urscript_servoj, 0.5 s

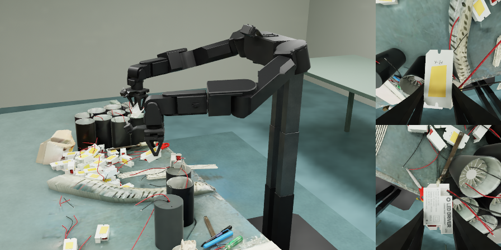R joints -64 41 66 -72 -71 8 89, 528 -280 223, 0 1 -100, 58 -81 -1, 39. L joints 74 -30 -74 51 72 1 -89, 594 289 238, -3 4 -100, -31 -95 -3, 41. Camera 965 1698 866, -31 -89 -34, -94 33 0
servoj([-1.1204, 0.7162, 1.1544, -1.2492, -1.2305, 0.1473, 1.5552]) # right
rq_move(156) # right
servoj([1.2907, -0.5218, -1.2973, 0.8928, 1.2637, 0.0149, -1.5564]) # left
rq_move(150) # left

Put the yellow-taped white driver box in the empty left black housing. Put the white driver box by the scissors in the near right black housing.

servoj([-1.2389, 0.8060, 1.3553, -1.2099, -1.3411, 0.1814, 1.5609]) # right
rq_move(255) # right
servoj([1.3968, -0.6319, -1.5927, 0.8152, 1.5257, -0.0875, -1.5608]) # left
rq_move(255) # left
